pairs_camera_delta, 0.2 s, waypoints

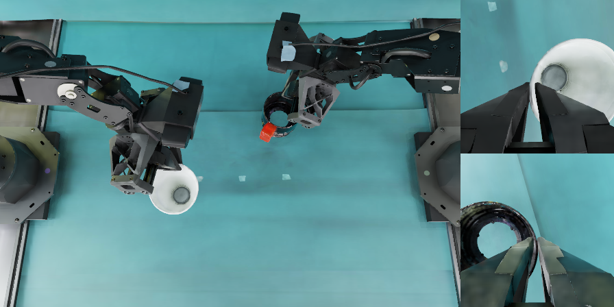R 107 -115 615, -40 6 91, 26 -95 18, 2. L -84 17 515, 42 47 77, -15 88 -45, 2. Camera 680, -2 -27 -96

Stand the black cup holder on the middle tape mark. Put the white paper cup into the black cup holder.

R: position x=-47 y=+55 z=-11 rotation rx=-0.2 ry=-1.8 rz=-8.2 grip=-2 | L: position x=-17 y=-5 z=+1 rotation rx=-0.1 ry=-1.0 rz=+0.0 grip=-1
